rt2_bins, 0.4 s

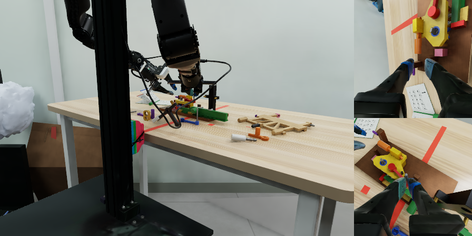R 355 -13 85, 70 38 -60, 48 -88 0, 3. L 392 117 80, 57 -54 -61, -69 8 -72, 19. Camera -400 -547 230, 75 61 -25, 63 -77 0

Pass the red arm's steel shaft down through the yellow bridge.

0 132 126 128 128 128 150 255 128 128 128 128 128 128 207
